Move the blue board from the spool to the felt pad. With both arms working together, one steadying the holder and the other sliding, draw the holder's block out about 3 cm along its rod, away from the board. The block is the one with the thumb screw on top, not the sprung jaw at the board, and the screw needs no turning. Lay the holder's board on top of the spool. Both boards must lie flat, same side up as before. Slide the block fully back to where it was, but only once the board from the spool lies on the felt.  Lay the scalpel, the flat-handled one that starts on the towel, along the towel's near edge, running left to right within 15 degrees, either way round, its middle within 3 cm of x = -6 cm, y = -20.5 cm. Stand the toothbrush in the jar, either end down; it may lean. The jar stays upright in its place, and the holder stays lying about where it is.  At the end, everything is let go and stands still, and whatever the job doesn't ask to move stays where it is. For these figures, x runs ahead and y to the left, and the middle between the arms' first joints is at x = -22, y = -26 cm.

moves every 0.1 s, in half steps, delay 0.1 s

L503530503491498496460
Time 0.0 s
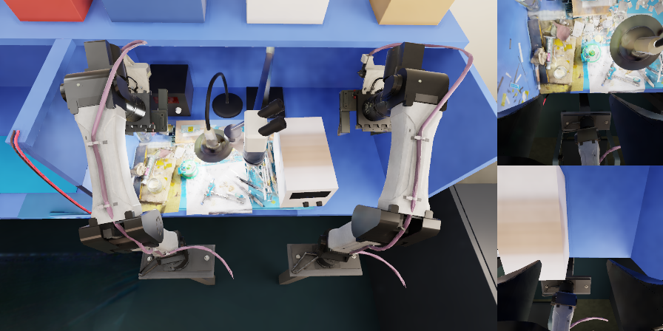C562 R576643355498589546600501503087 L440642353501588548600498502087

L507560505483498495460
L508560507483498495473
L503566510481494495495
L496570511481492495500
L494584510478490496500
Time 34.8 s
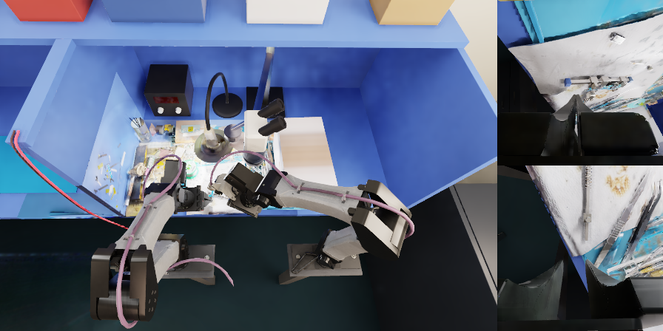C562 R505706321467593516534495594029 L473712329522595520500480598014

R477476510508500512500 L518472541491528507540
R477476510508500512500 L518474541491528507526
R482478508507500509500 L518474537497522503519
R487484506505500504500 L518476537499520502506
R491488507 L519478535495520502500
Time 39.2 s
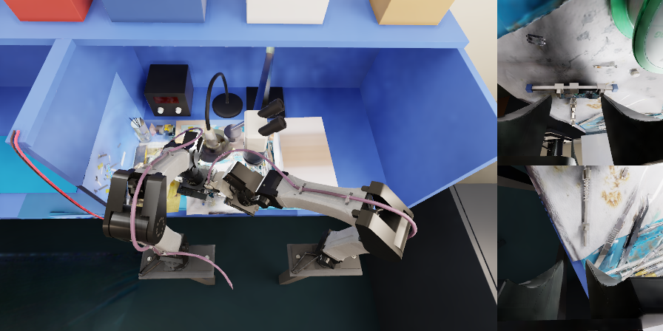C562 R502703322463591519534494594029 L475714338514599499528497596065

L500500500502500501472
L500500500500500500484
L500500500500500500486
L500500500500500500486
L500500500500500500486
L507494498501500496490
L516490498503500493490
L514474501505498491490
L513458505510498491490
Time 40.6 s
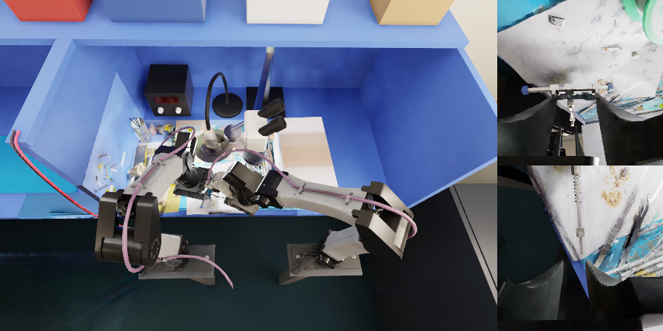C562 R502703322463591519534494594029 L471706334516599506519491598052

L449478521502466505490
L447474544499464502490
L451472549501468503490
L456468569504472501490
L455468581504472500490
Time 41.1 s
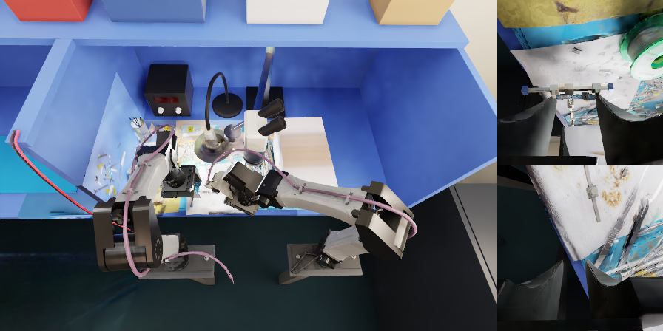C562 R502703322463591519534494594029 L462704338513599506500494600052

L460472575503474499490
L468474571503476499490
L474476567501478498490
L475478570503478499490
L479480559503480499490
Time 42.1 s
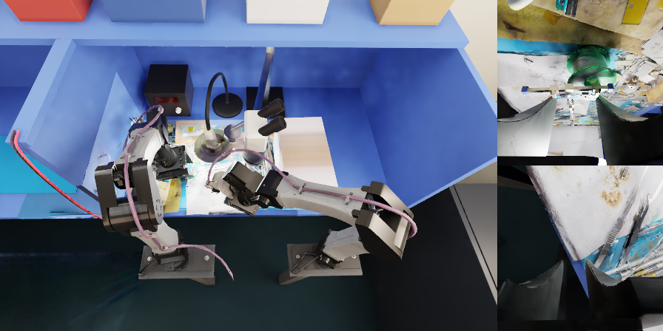C562 R502703322463591519534494594029 L455704354513599504481499598052

L495496528506494500490
L495502524504494501490
L496504522504496501490
L497504518
L497502514
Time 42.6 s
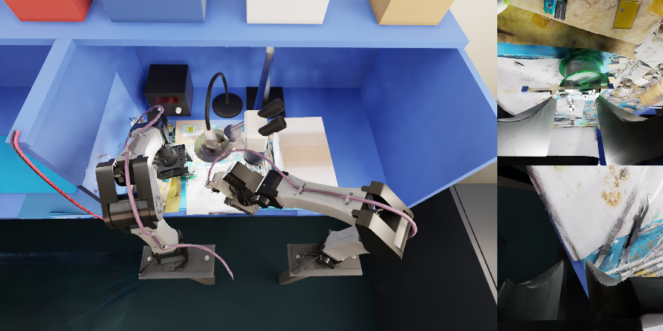C562 R502703322463591519534494594029 L455706356513599506480497598052

L498500512
L498498510
L499498508
L497498507
L496498509
L497498507
L497498507
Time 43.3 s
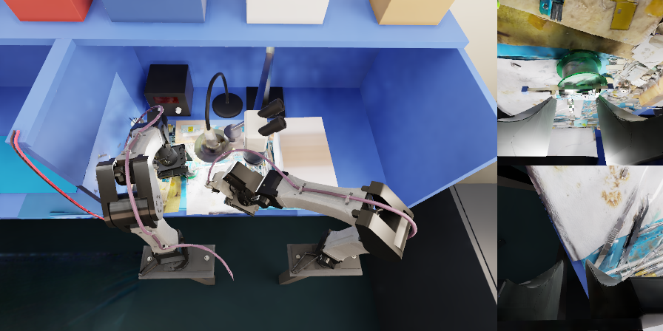C562 R502703322463591519534494594029 L455706357513599506479497598052

L497498507
L499498508
L498498506
L499498504
hold
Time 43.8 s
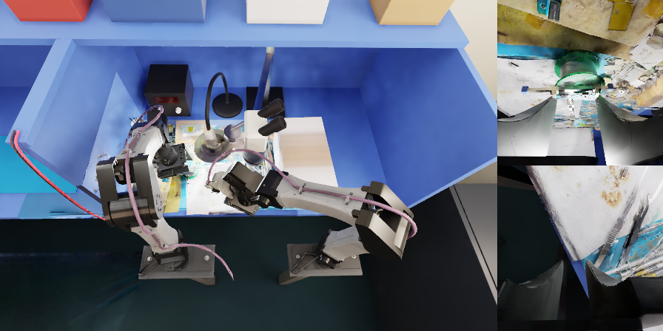C562 R502703322463591519534494594029 L454706358513599506478497598052

hold
L498482510506500500490
L496464516510500502490
L499460502508504501490
L503462482506506500490
L513472451506516502490
L522478433509524504490
L532492414504532506490
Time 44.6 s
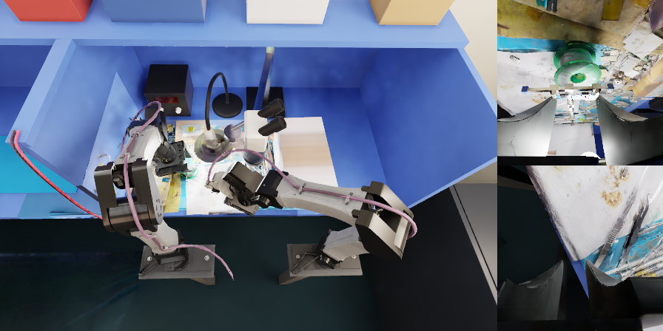C562 R502703322463591519534494594029 L455700354511599510483492598050

L540502408502538507487
L547510411499542508487
L550514414499544508487
L556526427496544505490
L554534439493540502490
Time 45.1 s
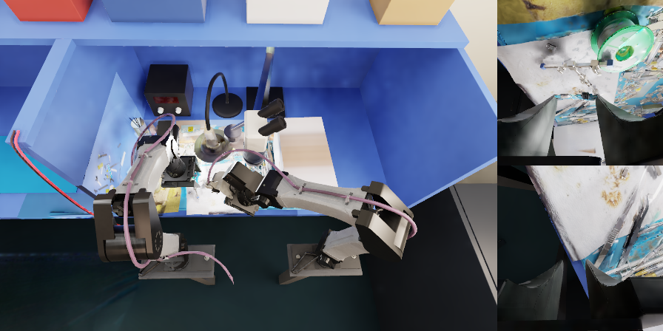C562 R502703322463591519534494594029 L465702341510599508507491599050

L537530454494530500490
L529532469493522497490
L527536476491518495490
L527538476490518494490
L520534476490514494490
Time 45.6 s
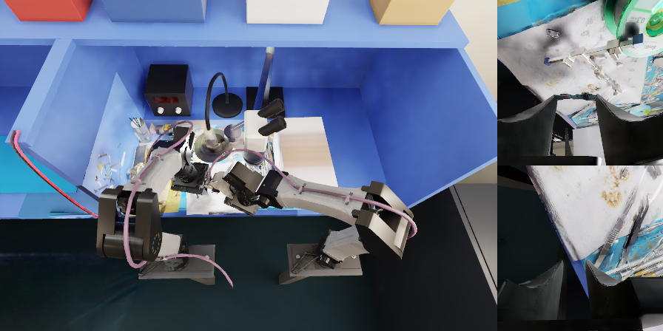C562 R502703322463591519534494594029 L471707339511599504520493598050

L516528481492510493490
L513526484494508493490
L512524481493508495490
L510522480493506495490
L510522480493506495490
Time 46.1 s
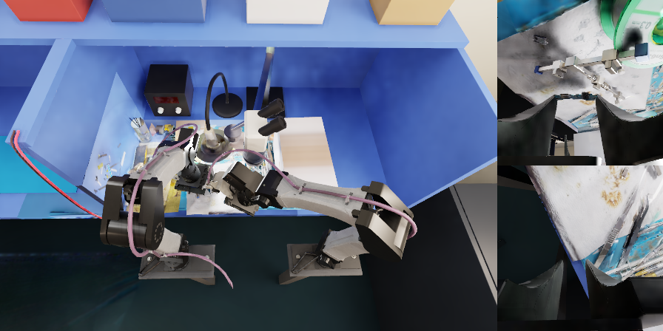C562 R502703322463591519534494594029 L473711340512599503522494597050

L509522482495506496490
L510520480495506496490
L509516478493506497490
L508512475493506497490
L507510477495504496490
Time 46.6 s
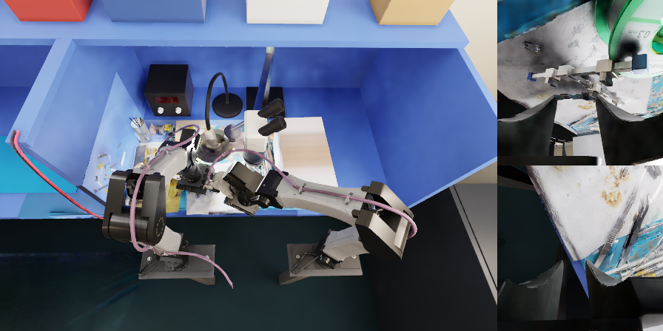C562 R502703322463591519534494594029 L473713341512599503523494597050

L506506479495504496490
L507506477495504496490
L505504481497504497490
L503502486
L502498494
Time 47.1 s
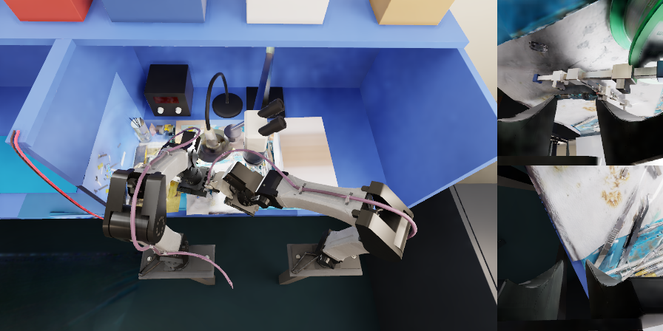C562 R502703322463591519534494594029 L474714338514599500524497597050

hold
hold
hold
hold
hold
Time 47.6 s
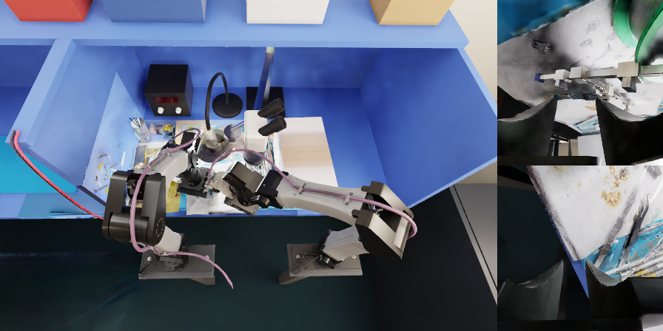C562 R502703322463591519534494594029 L474714338514599501525496597050

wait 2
L503492499
L507484498504500500490
L505470504
L502460505
L498456506
L498448516506498500490
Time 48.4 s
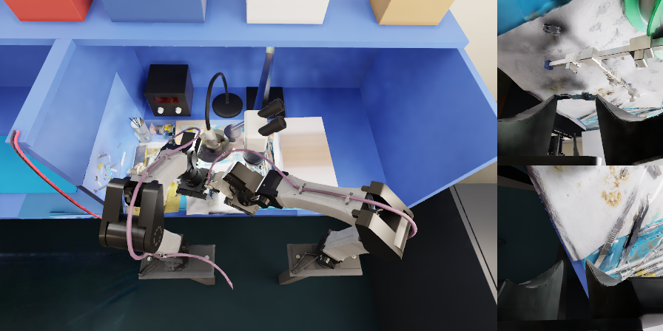C562 R502703322463591519534494594029 L475710335514599499526497597050

L481446521509494499490
L464452520510490497490
L435456530510484497490
L416456540509482499490
R473498515507486494500 L416458566509484499490
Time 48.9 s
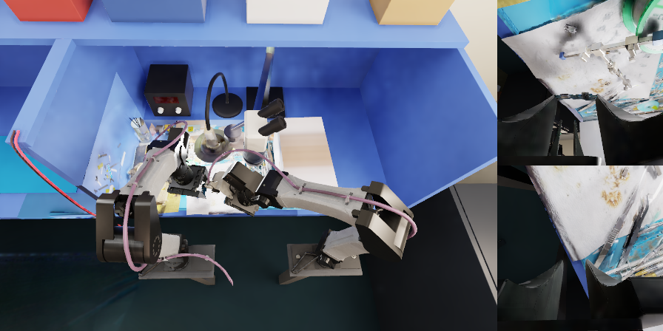C562 R502703322463591519534494594029 L466702336515599502517496598050

R443496530515470489500 L424462584506488500490
R417492543524458483500 L437474600502492501490
R410490549529452481500 L447484604497492501490
R409490552531448480500 L455490609497494501490
R411490553531448480500 L460494613497492501490
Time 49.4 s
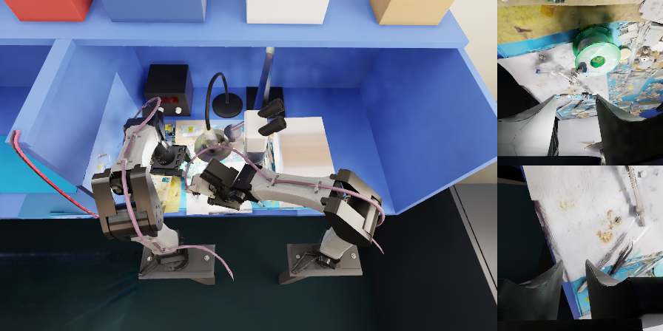C562 R486703329467592521509481598029 L454696354515599504510495599050

R412492556532448478500 L467494612499492502490
R409492557534448479500 L474494610499492502490
R416494555533450481500 L480496574499492502490
R424494552531452482500 L486502542499492502490
R450502547522466487500 L491504518499492502490
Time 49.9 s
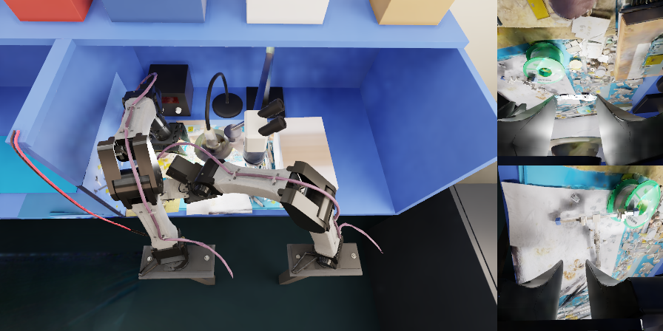C562 R466703339471591528472464589029 L451695370515599503509495600050

R469510542514478491500 L489504517499494502490
R487508527508488495500 L490504515499494502490
R494504521505496498500 L490504515
R498498516 L493504512
R498498516 L495504507
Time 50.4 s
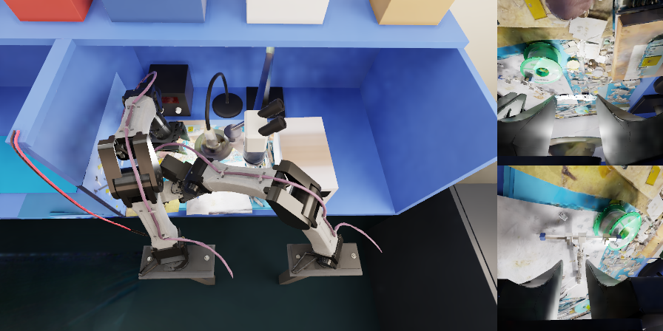C562 R464704342472591529464462585029 L451695372515599503507495600050

R499500514 L496502505
R497500514 L496500500
R498500510 L496500500
R499500508
R500500506
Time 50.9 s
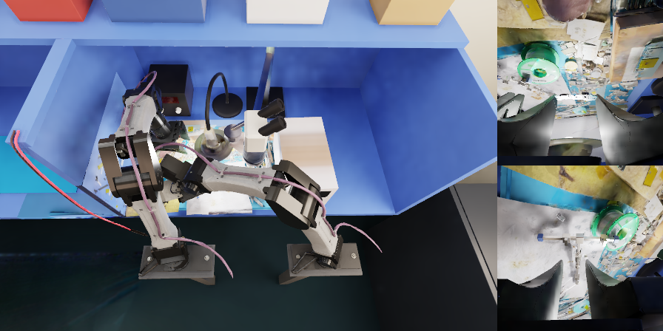C562 R463704342471591530464461585029 L451695372515599504506496600050

R500500506
R500500504
hold
hold
hold
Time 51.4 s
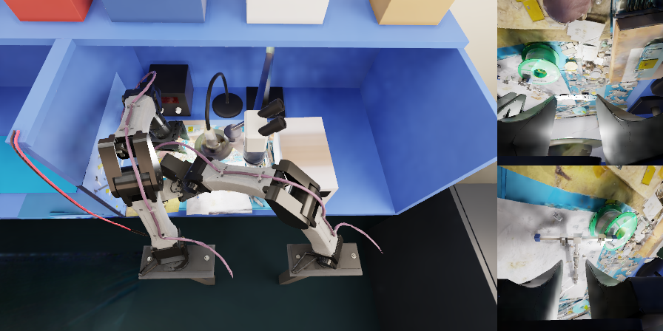C562 R464704343471591530464461585029 L450695372514599504506496600050

hold
R497508503
R493514506
R493520508
R495520507
R496514505
R493512506
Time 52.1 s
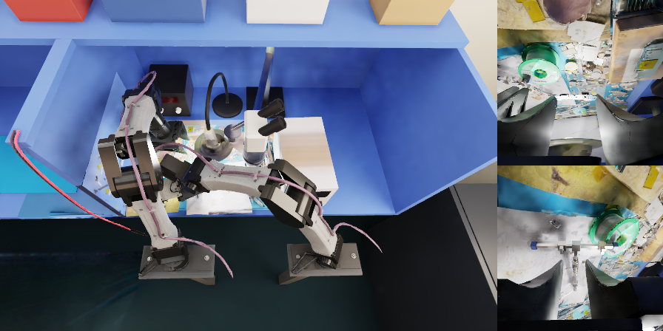C562 R462708344472591530465461585029 L450695372514599503506496600050

R493512506
R493514506
R497510503
R498506499
hold
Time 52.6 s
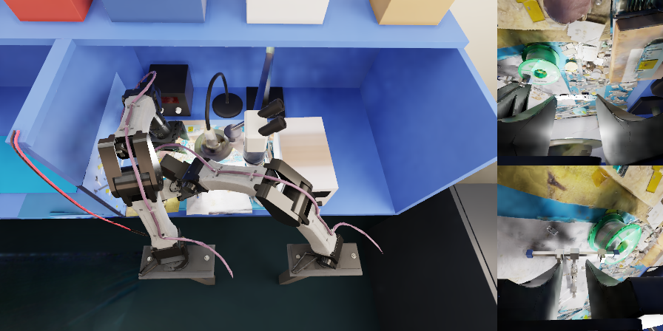C562 R461710345472591530465461585029 L450695372514599503506496600050

hold
R499500497498498499471
R499500497500498500471
R499500497500498500488
hold
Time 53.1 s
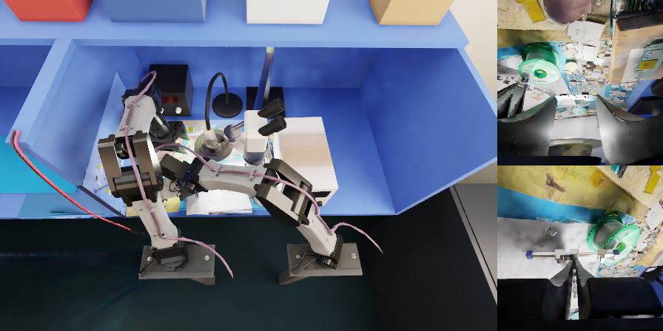C562 R461709345471591531464460585004 L450695372514599503506496600050

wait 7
R503502499
hold
R503502499
R503502499
hold
hold
R499492497501502496497
R498482495503504493497
R503478493502512490497
R498472493504520491497
R498472489504526495497
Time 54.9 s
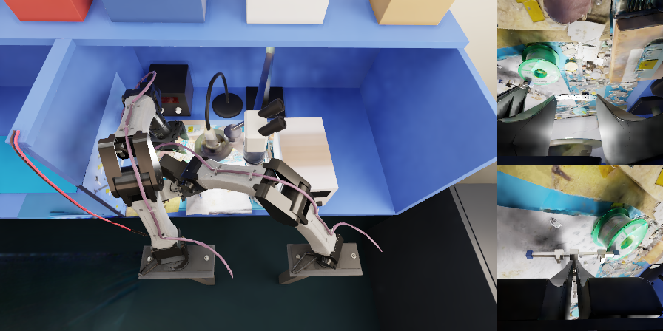C562 R464709345480593530464464586004 L450695372514599503506496600050

R501478486503530497497
R505484487503534499497
R506486490501536498497
R505488491500538500497
R505490491499538502497
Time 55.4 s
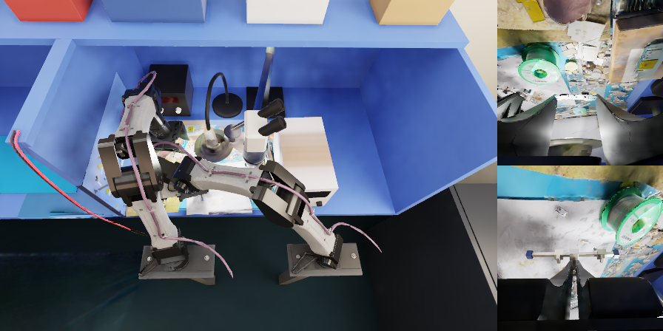C562 R468707342491595531478468592004 L450695372514599503506496600050

R505492491499540502497
R505492491497542501497
R505494493497542501497
R506496496497544503497
R507496498497542503497
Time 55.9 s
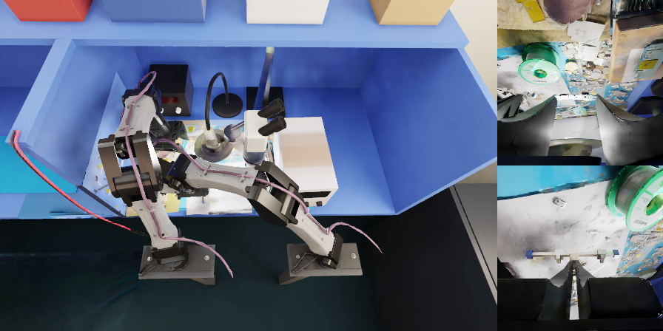C562 R471708339501596528498472596004 L450695372514599503506496600050

R505496498497542503497
R502496501497534503497
R503498503496534505497
R507498503494536504497
R506496502495530502497
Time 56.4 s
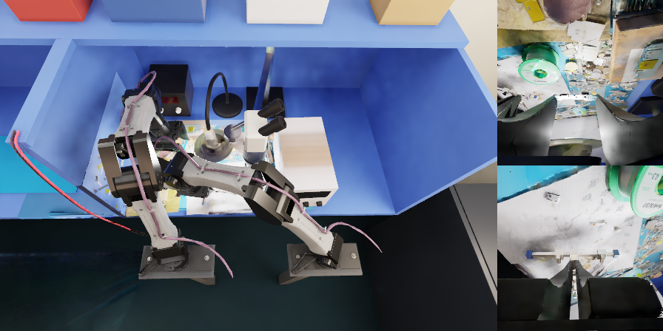C562 R474709338508597524518475595004 L450695372514599503506496600050

R499496504497522503497
R495494502499514504497
R493494502500510504497
R494492504500508504497
R494492504501506503497
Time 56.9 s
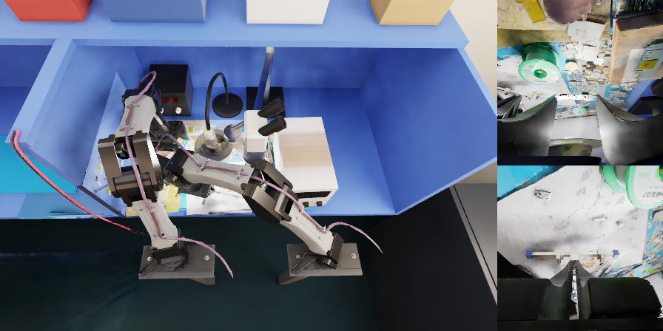C562 R474709338509597523524476594004 L450695372514599503506496600050

R496492505
R499496504
hold
hold
hold
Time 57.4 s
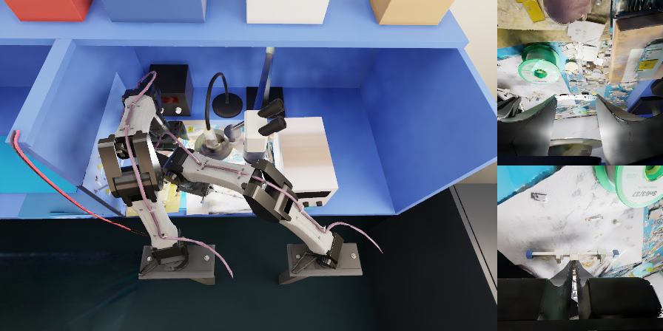C562 R473708338508597523526476593004 L450695372514599503506496600050

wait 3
R500506500492500503497
R500512500484500507497
R500518500479498509497
R500522496475496510497
R498526493477494508497
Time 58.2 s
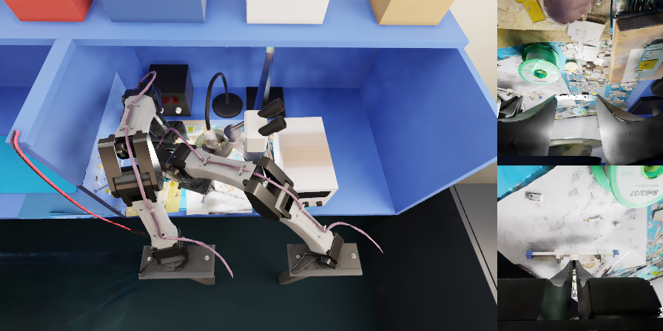C562 R474709339506599516529483594004 L450695372514599503506496600050

R495528490480494507497
R498524489485494505497
R501526487490494503497
R502526490494494500497
R506522490494496498497
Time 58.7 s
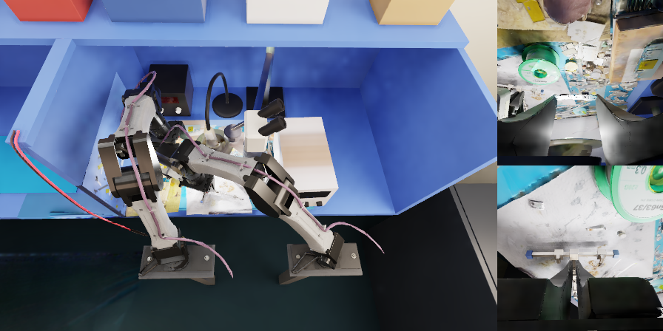C562 R473712339502600509529491595004 L450695372514599503506496600050

R505516491496496499497
R505516491496496499497
R505514493496496499497
R503512493
R503512493
